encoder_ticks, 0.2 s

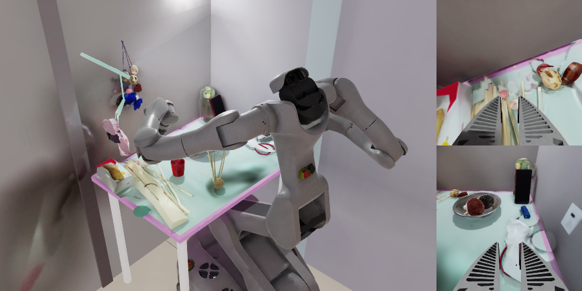R joints -129 -12 26 -158 22 -48 11, 356 -283 92, 79 13 -60, 17 -99 0, 42. L joints 10 47 69 -95 -112 51 63, 645 212 66, 51 10 -85, -15 -97 -21, 34. Camera -841 1019 1248, 63 -53 -56, -65 -76 0
582,1907,2347,249,2301,1504,2177,42,2164,2584,2828,965,779,2624,2765,34

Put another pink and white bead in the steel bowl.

582,1907,2347,249,2301,1504,2177,43,2158,2587,2837,974,775,2604,2768,35
